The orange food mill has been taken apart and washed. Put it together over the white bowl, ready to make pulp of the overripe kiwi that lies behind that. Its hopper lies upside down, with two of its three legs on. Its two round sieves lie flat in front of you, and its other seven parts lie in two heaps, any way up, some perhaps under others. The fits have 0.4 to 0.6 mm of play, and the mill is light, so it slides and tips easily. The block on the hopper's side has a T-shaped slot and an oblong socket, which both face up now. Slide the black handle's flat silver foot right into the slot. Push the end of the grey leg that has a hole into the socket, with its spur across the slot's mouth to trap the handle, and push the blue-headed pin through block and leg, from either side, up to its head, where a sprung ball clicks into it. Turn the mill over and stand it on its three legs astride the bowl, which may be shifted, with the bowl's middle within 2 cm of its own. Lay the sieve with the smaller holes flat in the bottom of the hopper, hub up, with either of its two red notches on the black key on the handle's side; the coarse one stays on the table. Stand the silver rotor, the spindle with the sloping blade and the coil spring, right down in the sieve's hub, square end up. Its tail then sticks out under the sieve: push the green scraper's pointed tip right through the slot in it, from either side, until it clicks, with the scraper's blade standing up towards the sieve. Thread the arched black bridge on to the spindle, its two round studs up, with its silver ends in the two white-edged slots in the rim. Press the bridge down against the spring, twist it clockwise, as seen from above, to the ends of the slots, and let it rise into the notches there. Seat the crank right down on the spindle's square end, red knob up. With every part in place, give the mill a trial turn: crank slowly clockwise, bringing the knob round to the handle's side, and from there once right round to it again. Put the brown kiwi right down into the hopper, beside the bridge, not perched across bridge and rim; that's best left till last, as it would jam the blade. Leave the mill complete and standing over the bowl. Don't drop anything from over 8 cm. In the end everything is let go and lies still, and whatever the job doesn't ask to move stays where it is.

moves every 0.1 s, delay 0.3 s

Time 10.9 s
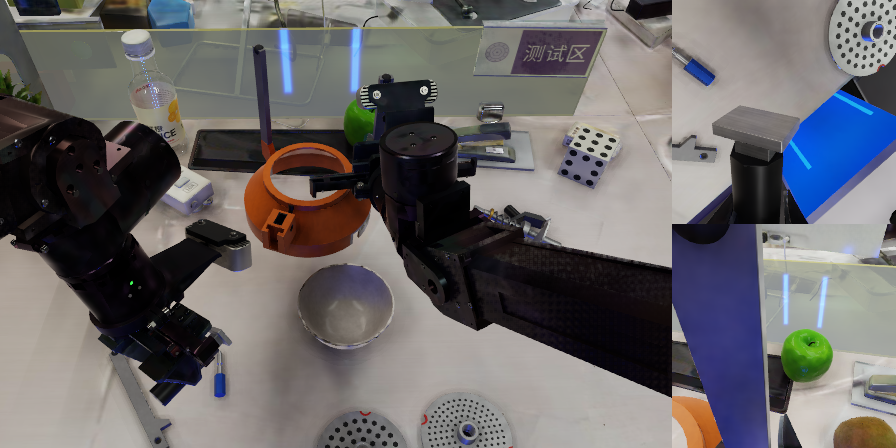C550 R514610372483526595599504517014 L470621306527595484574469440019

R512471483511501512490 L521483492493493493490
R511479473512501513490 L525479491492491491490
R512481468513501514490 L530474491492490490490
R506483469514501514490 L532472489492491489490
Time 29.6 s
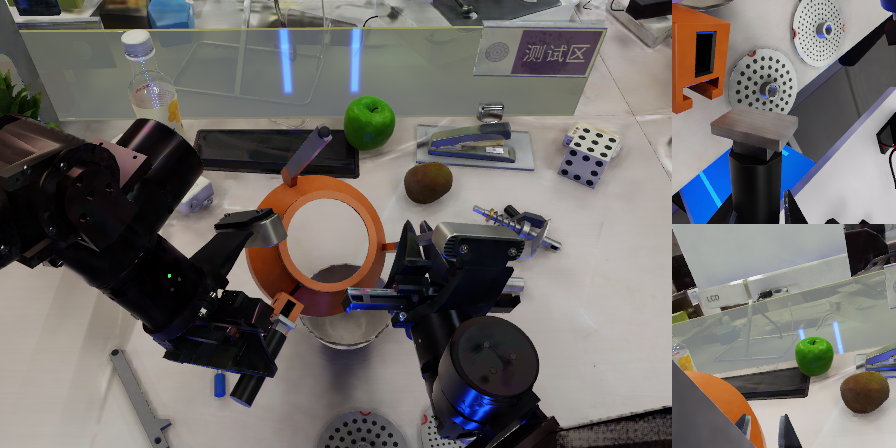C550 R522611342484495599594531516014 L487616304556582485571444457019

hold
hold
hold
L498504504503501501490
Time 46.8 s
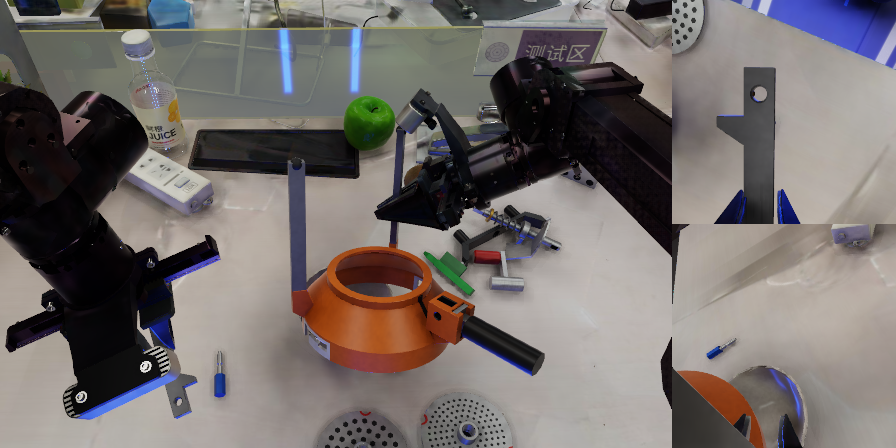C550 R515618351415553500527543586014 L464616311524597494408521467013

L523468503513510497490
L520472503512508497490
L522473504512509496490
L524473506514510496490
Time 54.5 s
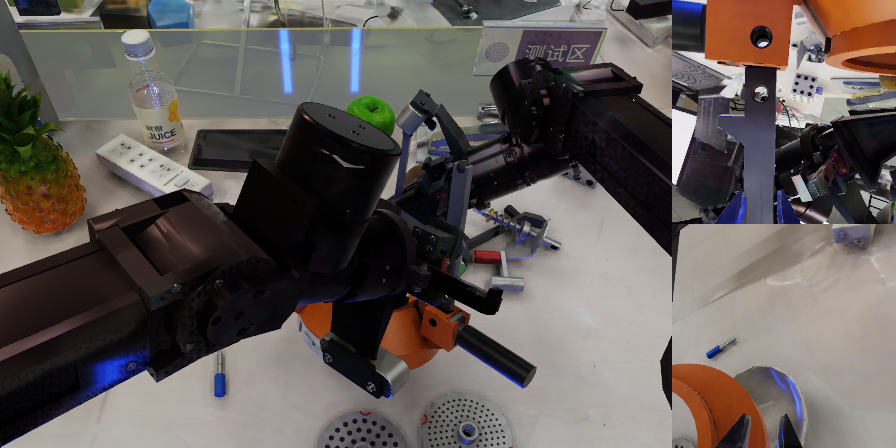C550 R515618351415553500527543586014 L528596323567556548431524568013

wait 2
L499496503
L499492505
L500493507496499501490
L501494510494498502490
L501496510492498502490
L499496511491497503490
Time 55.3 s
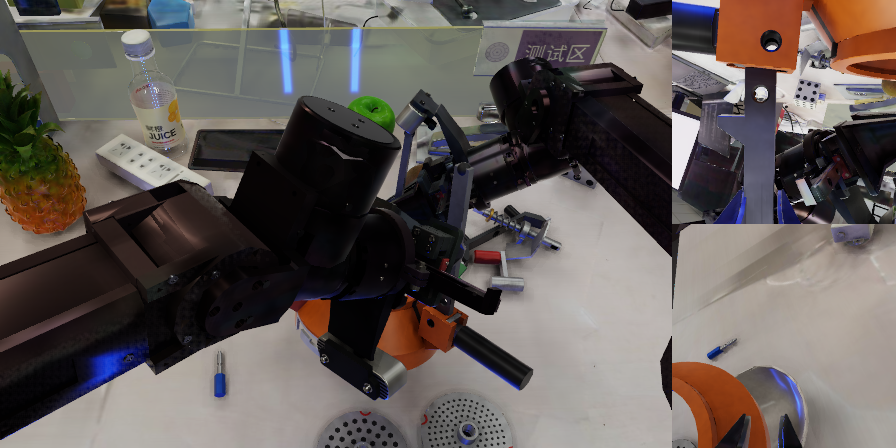C550 R515618351415553500527544585014 L528595322567558545432526568014

L499495509495497501490
L498495507
L499494508503498499490
L500493508503498499490
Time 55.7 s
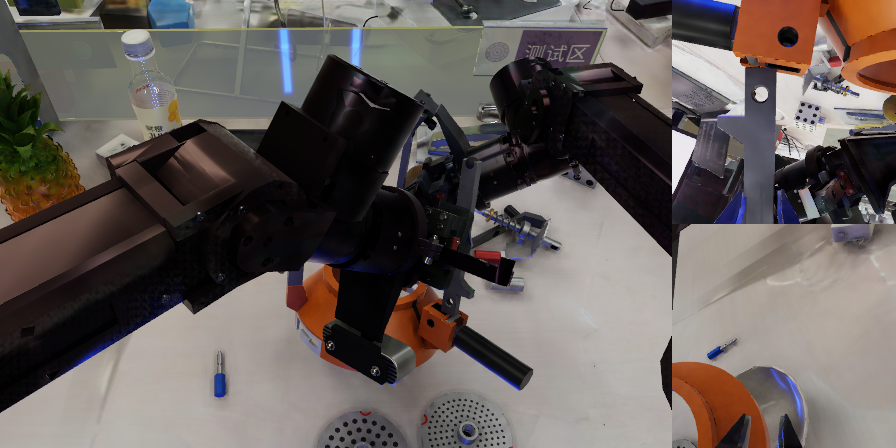C550 R515618351415553500527544586014 L529596323565567537431532565014

L500493508503498499490
L500493508503498499490
L499494508503498499490
L499496506503498499490
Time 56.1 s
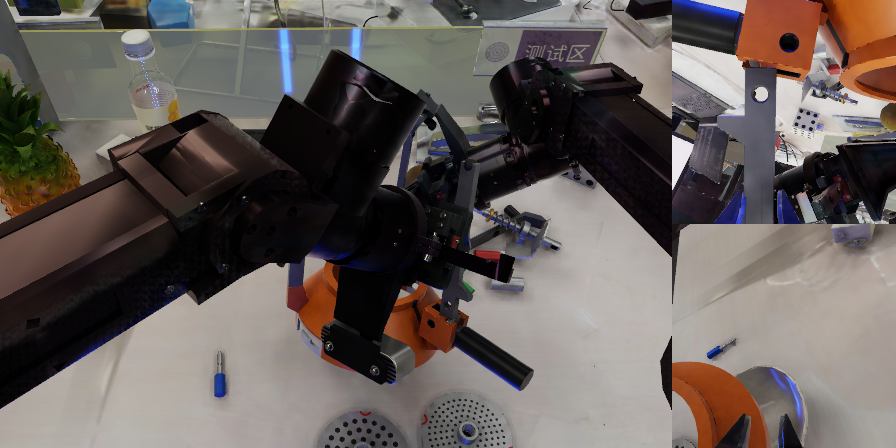C550 R515618351415553500527544586014 L529596323565568535430533564014

L500497504
hold
hold
hold
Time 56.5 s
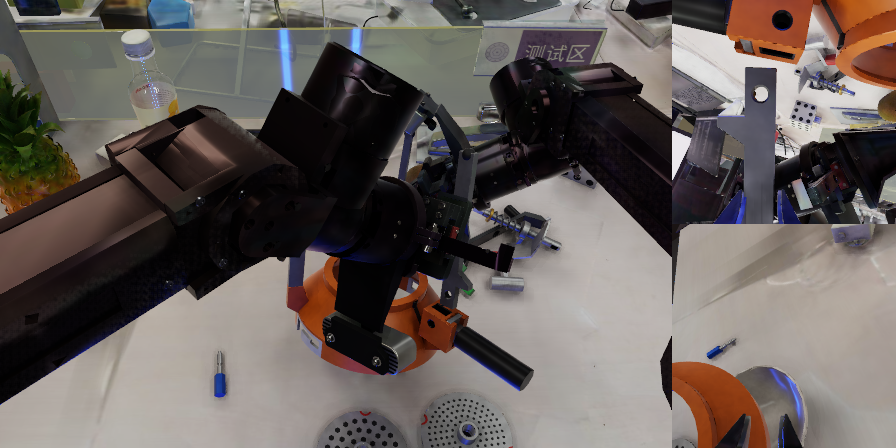C550 R515618351415553500527543586014 L528595325564566538430532563014

R501498501 L499499499500501501490
R503497502 L498500498
R503497502 L498500498
R501498501 L499501498
R500499501 L499501498
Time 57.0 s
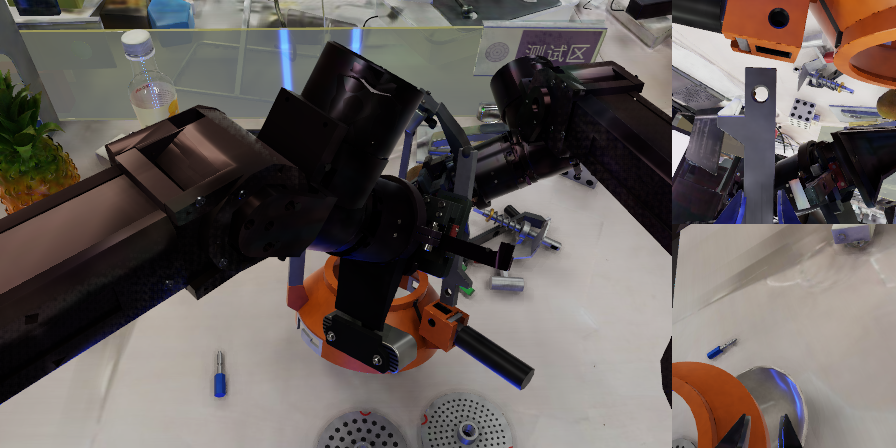C550 R515617351415553500527543586014 L528594325564566538430532563014

R500499501 L499501498
L499501498
L499502498
L499503500
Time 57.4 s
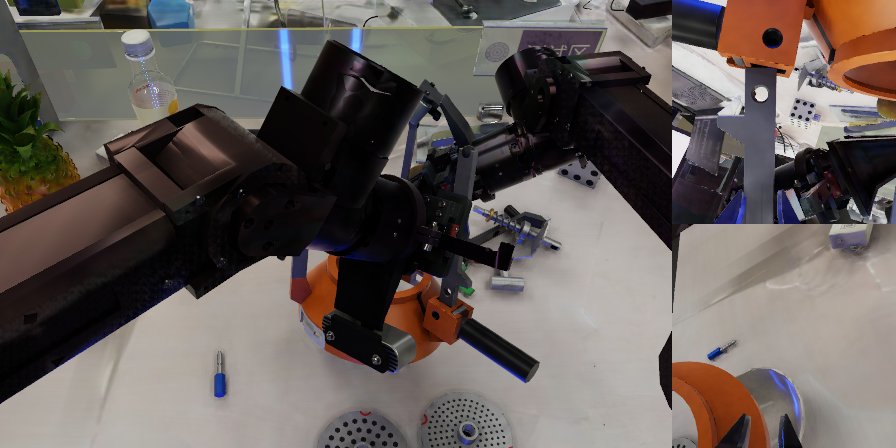C550 R516616352416554500527543586014 L528594325564566538430532564014

L499504501
L499504502
L500504503
L500504504
L501505504
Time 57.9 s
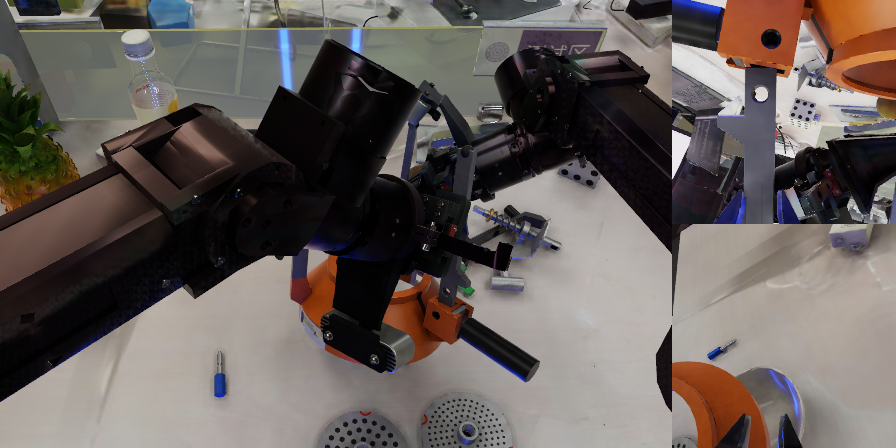C550 R516616352416554500527543586014 L528594325564566538430531564014

L501504503
L501504502
L501504502
L501503502
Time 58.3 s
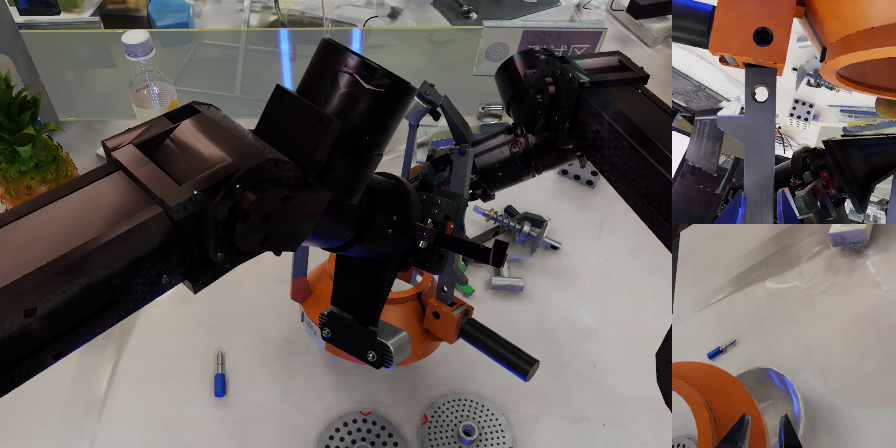C550 R516616352416554500527543586014 L528595326564566538430532564014

L501503502
L500503501
L500503501
L500503501
L499502501
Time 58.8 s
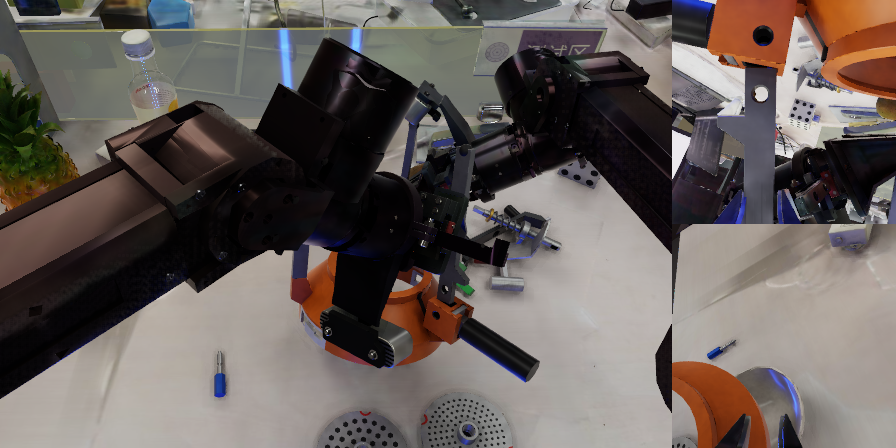C550 R516616352416554500527543586014 L528595326565566538430532564014

L498501501
hold
hold
hold
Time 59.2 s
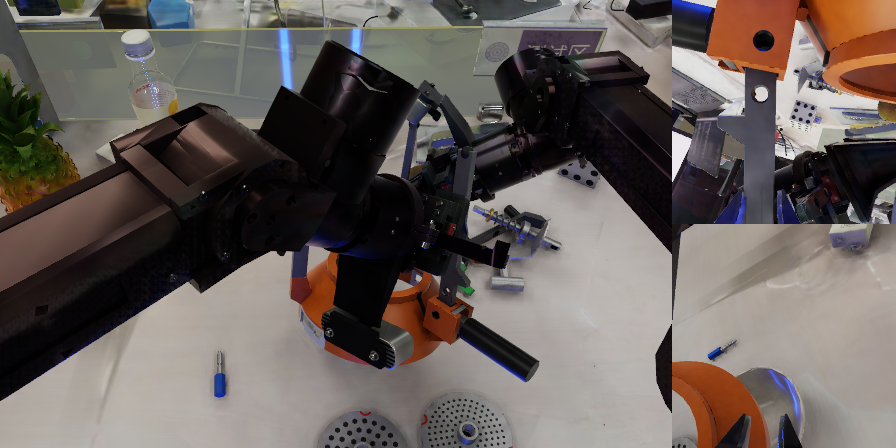C550 R516616352415553500527543586014 L528595326565566537430532564014

hold
L501499498504502501490
L503500495507502501490
L503499496507501501490
L502498497507501501490
L502498495508501501490
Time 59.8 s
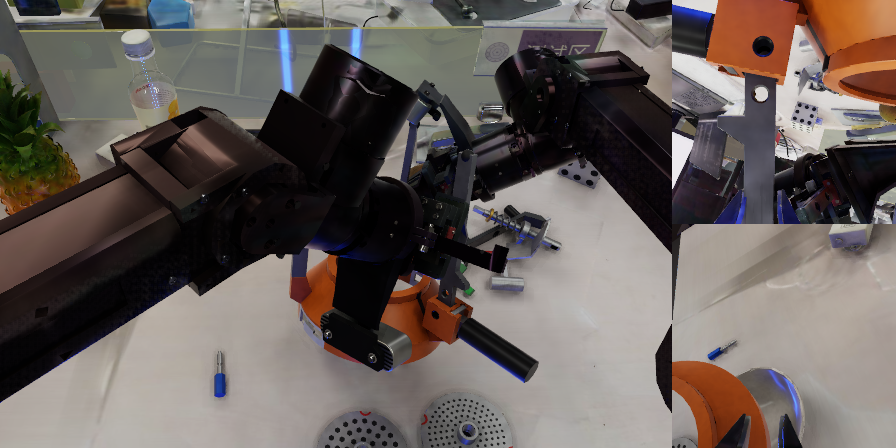C550 R516616352415553500527543586014 L528596325565566537431531566014

L502499494510502501490
L501499494510501502490
L502499495507501501490
L503498497505501501490
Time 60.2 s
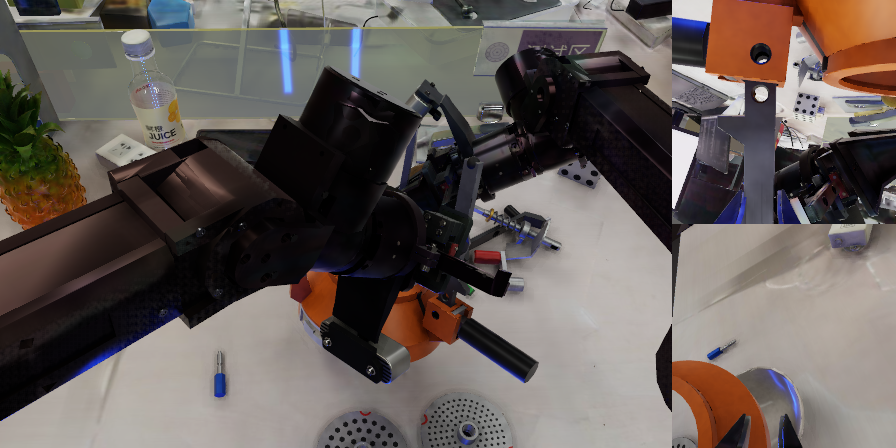C550 R516616352415553500527543586014 L529596324565563542432524569014

L503498498
L502497499
L502496499
L502496499
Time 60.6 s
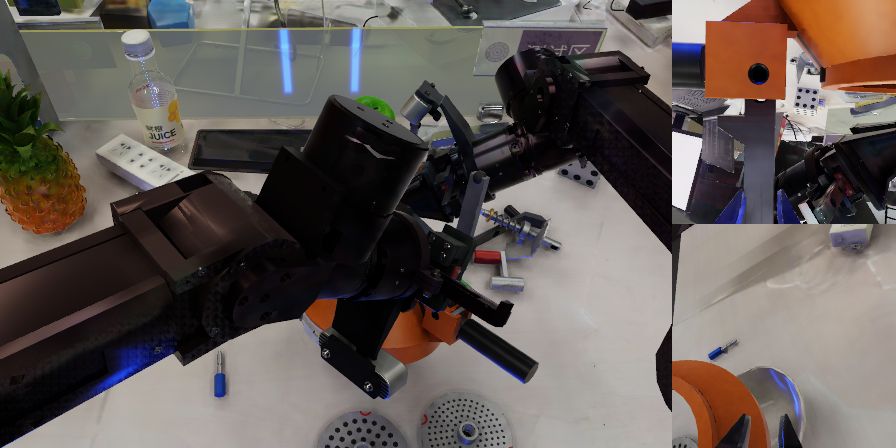C550 R516616352415553500527544586014 L529597322564562546432517572013

L502496499
L501496500
L501496500
L501496500
L501497500
L501497501
L501498501
hold
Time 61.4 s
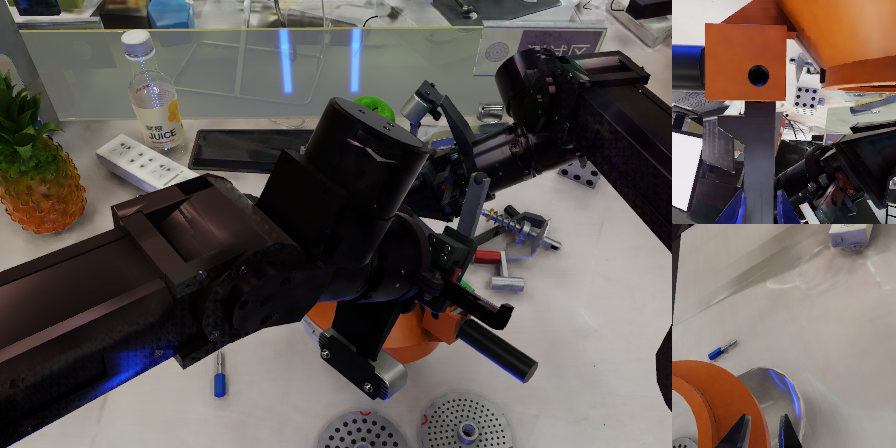C550 R516616352415553500527544586014 L529597322564562546432516572013

hold
L500502500499500499490
L499504499
L498507498499501499490
L498509498498502499490
L497509498
L498507499
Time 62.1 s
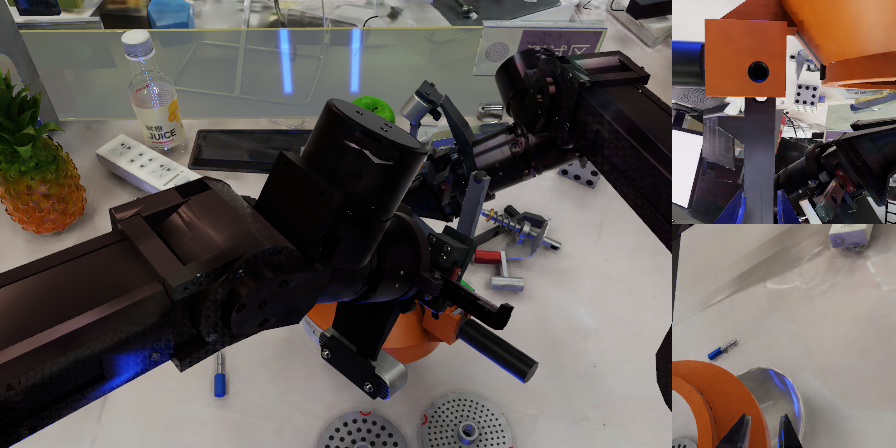C550 R516616352415553500527543586014 L529597322564561547432516572013

L498506499
L498505499
L498505499
L498505499
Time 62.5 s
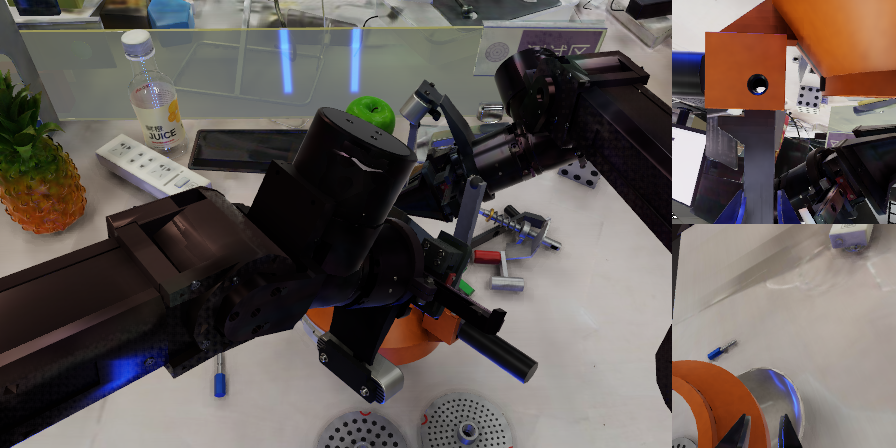C550 R516616352415553500527543586014 L529598322566560546434517573013

L498505499
L499504500
L499503499
L499503499
L499503499
L499503499
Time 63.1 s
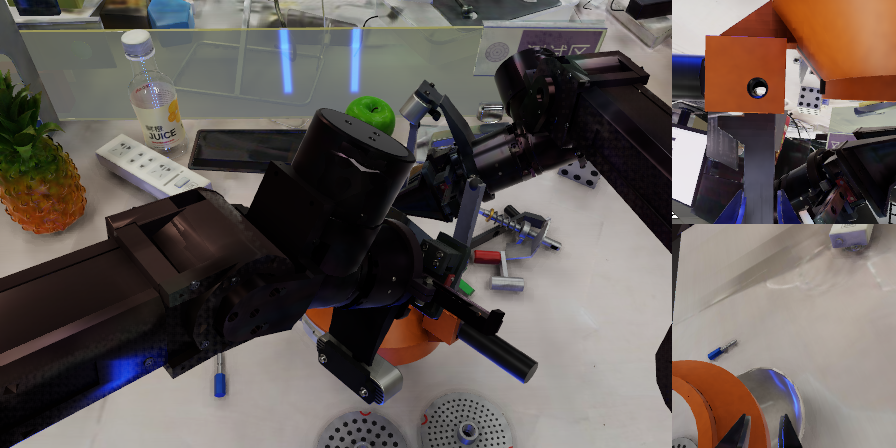C550 R516616352415553500527543586014 L528599322566560545434518573013

L499503499
L499503499
L499502500
L499502500
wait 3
L500500500500500500520
R500500500 L500499500500500500520
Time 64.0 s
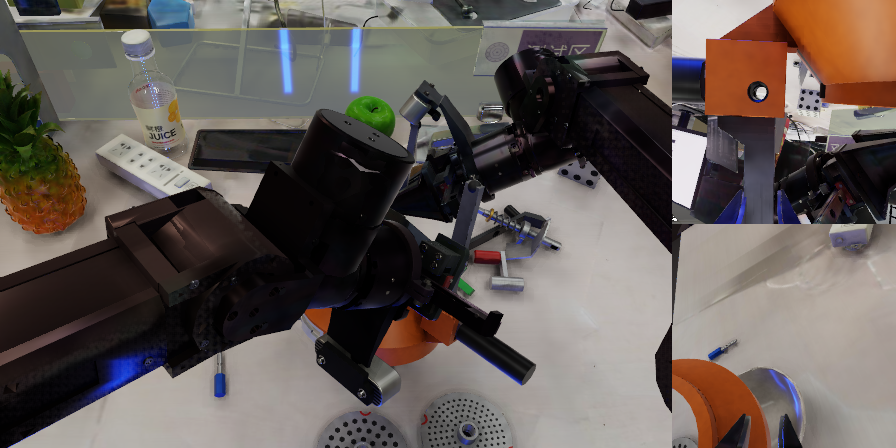C550 R516616352415553499527544586014 L528599322566561545434518573013

L500499500500500500516
L502496500
L496490496
L490485492
L483480487499499498500
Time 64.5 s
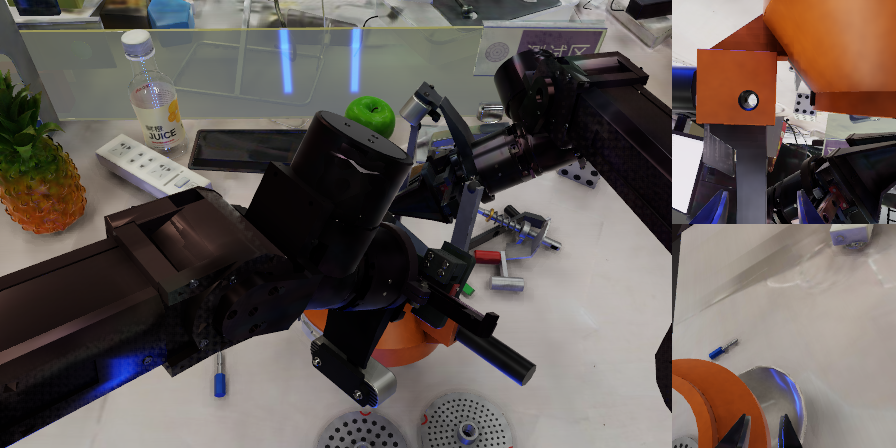C550 R516616352416554499527544586014 L527600322564562545433517572032

L480477485497497496500
L487486489485487489500
L495493494475478482500
L499500497466470476500
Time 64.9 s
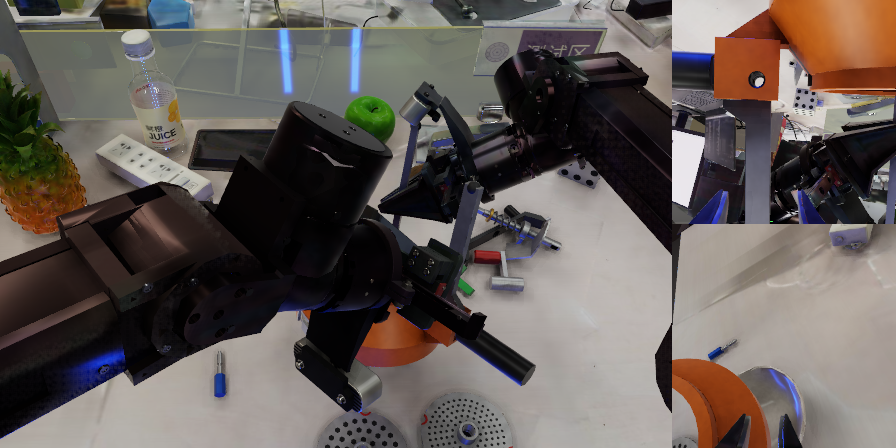C550 R516616352415553499527544586014 L523595319565562545432518571032

L500499498462466473500
L501497499460464471500
L501496499459463470500
L502496498459463470500
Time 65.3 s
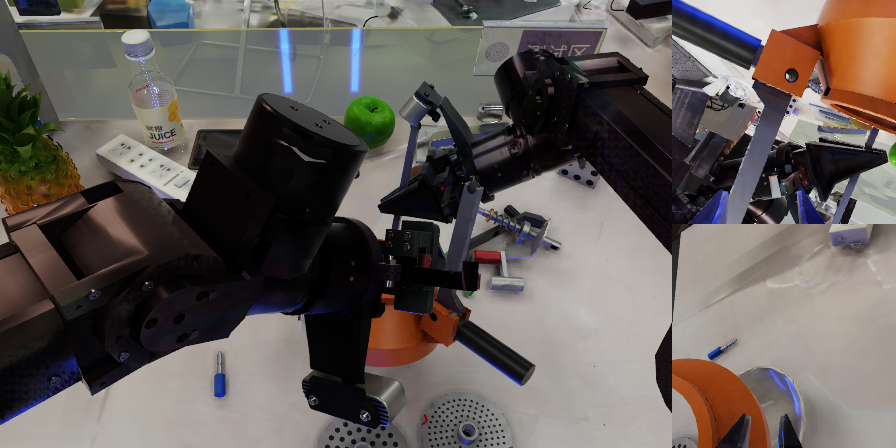C550 R516616352415553499527544586014 L520593317564562545423551540032

L502496498459463470500
L502496499460463470500
L502496499460463470500
L502497499460463470500
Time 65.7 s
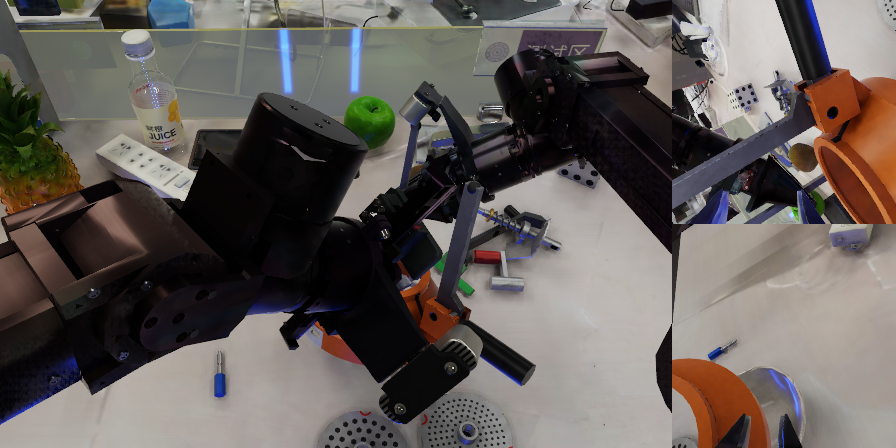C550 R516616352415553500527544586014 L520593317564562545443578473032

L501497500460463470500
L502496500460463470500
L502496500460463470500
R507498502503499500490 L502496499463465472500
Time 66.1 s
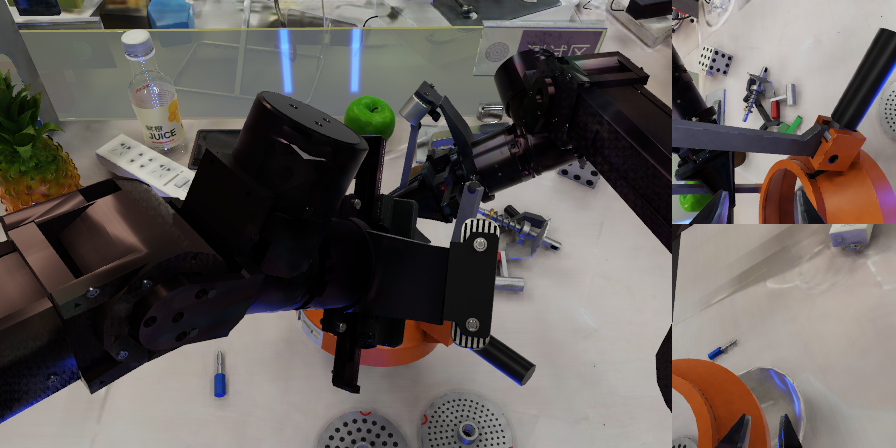C550 R516616352415553500527544586014 L520593317564562545494562422032

R515497504506498500490 L502496499465468474500
R514493505510496501490 L488502497478474484500
R508492506513495502490 L475508493489478493500
R501494504512495502490 L473507493497483498500
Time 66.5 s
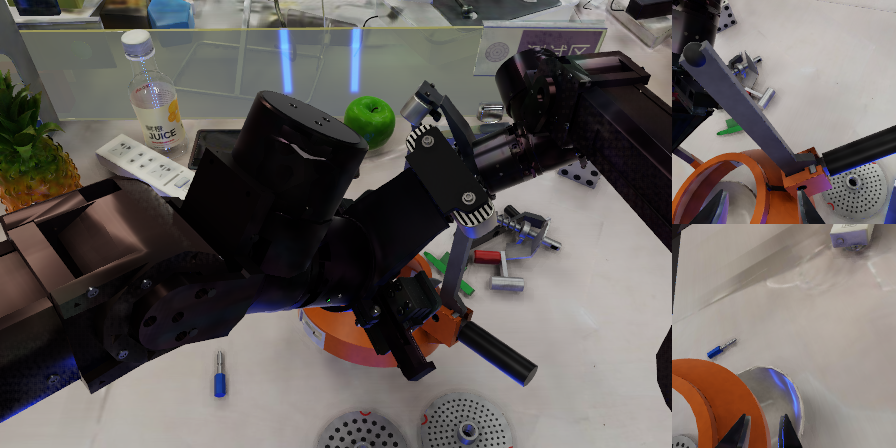C550 R517616352416554500526541587014 L520593317564562545547514413032

R484493502512495502490 L476505497500484499500
R470491501512495502490 L479508498500484499500
R462491500512494502490 L479511499500484499500
R461493501510496501490 L478513500501483499500
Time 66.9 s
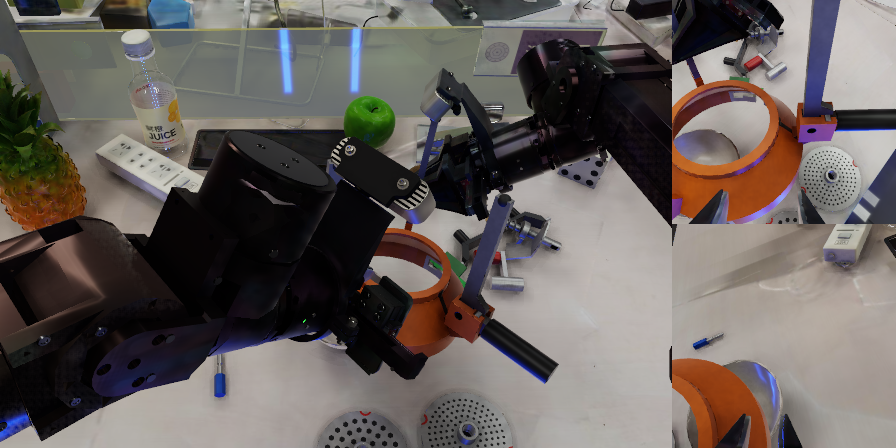C550 R520613354415552504522528593014 L512598314557565551568497427032

R464496502508499501490 L476514500502482499500
R471497503506500500490 L479512500502484499500
R482498504504501499490 L478514501503484499500
R492500505 L476517501504482499500
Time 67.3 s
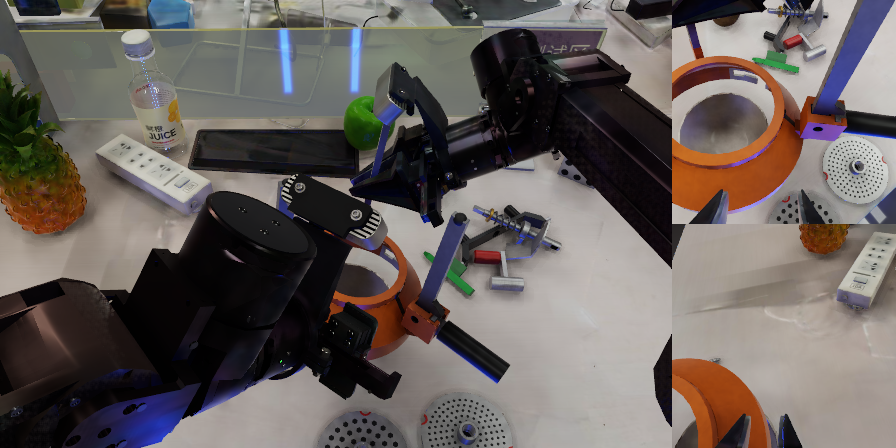C550 R506610353413549504513515598014 L503604313544567560581498442032

R497501506501502499490 L479514501503484499500
R498500504 L479515501504484498500
R499501503 L477518501505483497500
R500502503 L479517501505485498500
